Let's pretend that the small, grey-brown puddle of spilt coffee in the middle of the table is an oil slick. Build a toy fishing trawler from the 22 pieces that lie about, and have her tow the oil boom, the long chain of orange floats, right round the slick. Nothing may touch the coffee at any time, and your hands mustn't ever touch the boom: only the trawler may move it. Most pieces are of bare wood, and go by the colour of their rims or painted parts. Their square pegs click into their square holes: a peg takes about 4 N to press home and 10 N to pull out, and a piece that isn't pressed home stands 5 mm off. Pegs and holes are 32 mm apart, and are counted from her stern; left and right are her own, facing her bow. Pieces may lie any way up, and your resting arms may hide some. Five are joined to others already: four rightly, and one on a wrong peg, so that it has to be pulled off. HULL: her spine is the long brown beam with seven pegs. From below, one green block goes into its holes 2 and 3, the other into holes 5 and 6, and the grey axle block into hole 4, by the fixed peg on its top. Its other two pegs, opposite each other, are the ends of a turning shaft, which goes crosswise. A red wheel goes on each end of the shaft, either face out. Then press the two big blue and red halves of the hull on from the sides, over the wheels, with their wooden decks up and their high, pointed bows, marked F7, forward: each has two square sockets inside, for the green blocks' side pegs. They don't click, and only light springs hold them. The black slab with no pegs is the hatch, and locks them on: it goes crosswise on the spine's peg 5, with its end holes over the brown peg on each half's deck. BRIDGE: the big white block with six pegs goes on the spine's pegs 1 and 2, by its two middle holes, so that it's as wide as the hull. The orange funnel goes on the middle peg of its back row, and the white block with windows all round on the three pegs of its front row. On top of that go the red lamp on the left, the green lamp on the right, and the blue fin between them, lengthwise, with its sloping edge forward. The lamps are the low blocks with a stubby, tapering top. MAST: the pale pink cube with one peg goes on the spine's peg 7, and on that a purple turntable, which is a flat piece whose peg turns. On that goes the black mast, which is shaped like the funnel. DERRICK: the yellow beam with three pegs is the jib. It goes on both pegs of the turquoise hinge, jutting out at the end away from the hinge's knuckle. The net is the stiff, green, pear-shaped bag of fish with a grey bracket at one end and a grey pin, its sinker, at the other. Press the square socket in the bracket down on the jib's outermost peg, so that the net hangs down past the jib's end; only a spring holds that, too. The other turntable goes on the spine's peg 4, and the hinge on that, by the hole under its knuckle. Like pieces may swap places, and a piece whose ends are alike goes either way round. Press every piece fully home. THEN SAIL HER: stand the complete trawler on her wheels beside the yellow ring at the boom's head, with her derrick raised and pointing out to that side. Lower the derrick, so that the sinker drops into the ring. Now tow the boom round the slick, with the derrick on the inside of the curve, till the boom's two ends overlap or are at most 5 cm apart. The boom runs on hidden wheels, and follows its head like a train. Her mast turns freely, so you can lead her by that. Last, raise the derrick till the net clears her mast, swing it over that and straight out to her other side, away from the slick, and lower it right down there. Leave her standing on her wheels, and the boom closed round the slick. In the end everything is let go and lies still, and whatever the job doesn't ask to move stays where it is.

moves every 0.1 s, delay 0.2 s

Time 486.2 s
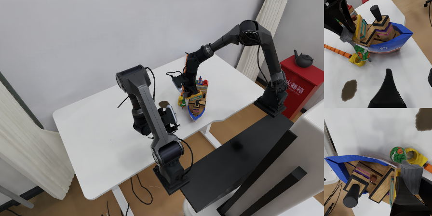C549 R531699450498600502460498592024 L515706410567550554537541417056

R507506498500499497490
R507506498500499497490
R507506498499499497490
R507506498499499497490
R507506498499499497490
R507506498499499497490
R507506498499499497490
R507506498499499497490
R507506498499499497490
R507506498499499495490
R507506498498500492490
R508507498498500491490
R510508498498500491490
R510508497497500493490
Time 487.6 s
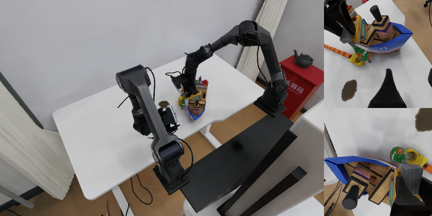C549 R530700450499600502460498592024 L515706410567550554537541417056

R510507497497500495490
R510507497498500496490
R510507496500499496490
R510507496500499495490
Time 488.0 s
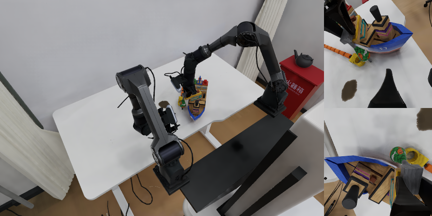C549 R530700450501600501460499592024 L515706410567550554537541417056

R508507497501500494490
R509506498499500493490
R510506498497500493490
R510506498497499495490
R508504497498499497490
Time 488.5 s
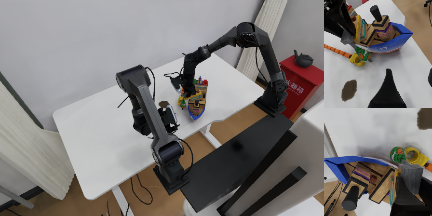C549 R531701450503600502461499592024 L515706410567550554537541417056

R507504497
R507504497
R506503498
R506503498
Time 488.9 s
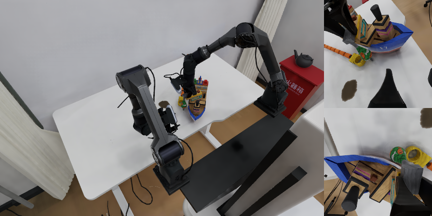C549 R531701450504600502459500591024 L515706410567550554537541417056

R506503498
R507504498
R507504497
R506503498
R505503498
R505503498
R505502498
R505502498
R505503498
R505503498
R505502498
R505503498
R505503498
R505502498
R505502498499500498527
R505503498499500498527
R504502498499501499521
R504501499
R503501500
R502500500
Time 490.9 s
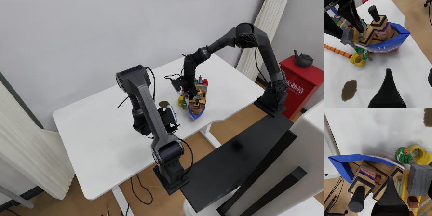C549 R532702449505600501459501591049 L515706410567550554537541417056

R502500500
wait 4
R501492500 L496504503498498501494
R500484500 L492508506496495502494
R502471501500502500500 L486513510493491504500
R503458501500503502500 L481518513490489506500
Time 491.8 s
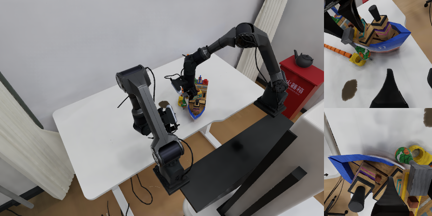C549 R532702449505600501459501591049 L515706411567550555538541417052

R500457502501503504500 L482518511490490505500
R499451504502506509500 L480517510490489505500
R500447504503509512500 L479515510490488505500
R503444505504511513500 L478515511489487505500
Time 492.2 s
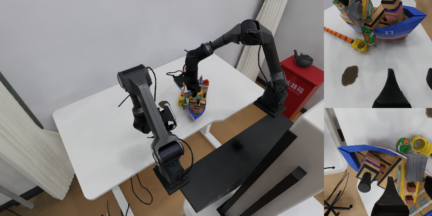C549 R536694449509600500461503592049 L510710415558558557546535418051

R506444504504512515500 L478514512490486504500
R509445504504512515500 L477513512490486504500
R510446504504512516500 L477511512491486504500
R512448504504512517500 L477510511491485504500
